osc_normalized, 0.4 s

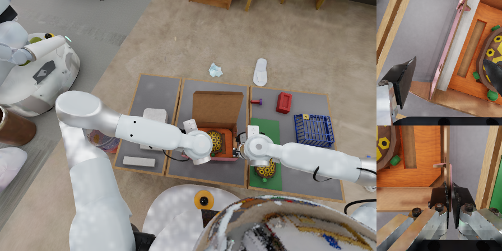R 342 -139 310, 14 1 -99, 8 -100 0, 5. L 359 91 349, 27 9 -96, 40 -91 2, 76. Camera 129 67 1183, 36 6 -93, 14 -99 -1

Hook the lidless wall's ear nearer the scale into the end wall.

[0.000, 0.000, 0.000, 0.000, 0.000, 0.000, 1.00, -0.272, -0.039, -0.059, -0.067, 0.184, 0.230, -0.75]
